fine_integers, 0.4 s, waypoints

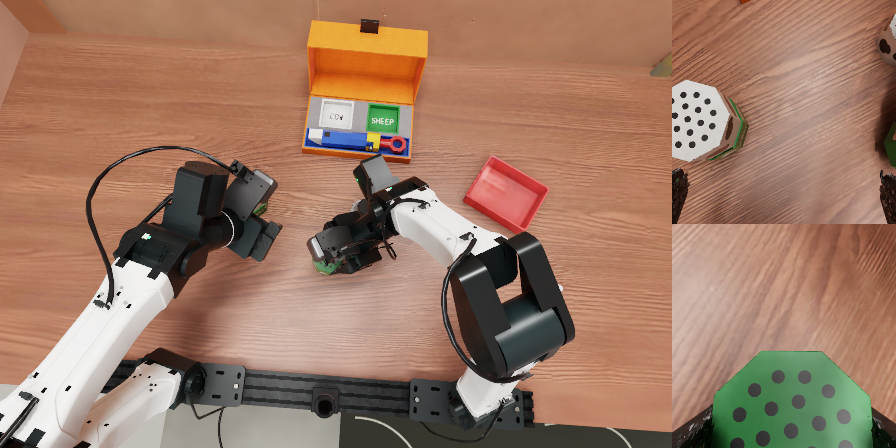R 242 13 46, -29 62 -73, 86 51 9, 56. L 286 142 138, 50 -30 -82, -51 -86 0, 90. Camera 56 -8 814, 32 2 -95, 7 -100 1
24248,1347,4591,-11892,-21701,-5789,5620,28600,14249,13779,27439,-7541,8742,8956

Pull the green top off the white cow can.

22986,-217,2918,-12609,-21826,-4566,4913,29354,14082,16028,27093,-7189,9693,9028
